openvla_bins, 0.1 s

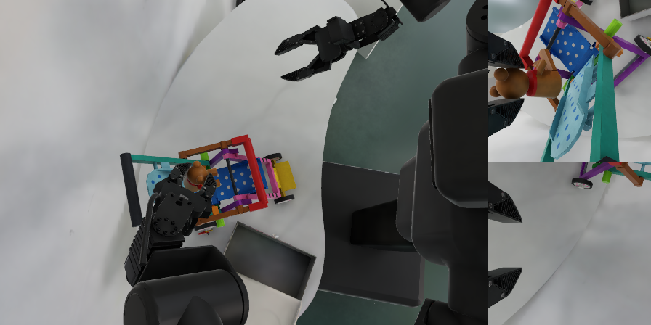R 95 -257 829, -81 20 56, -27 -96 -5, 58. L -93 25 638, 10 -37 92, -88 -46 -9, 40. Camera 963, 0 -24 -97

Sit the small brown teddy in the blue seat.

129 125 130 125 133 131 137 128 128 128 128 128 128 0
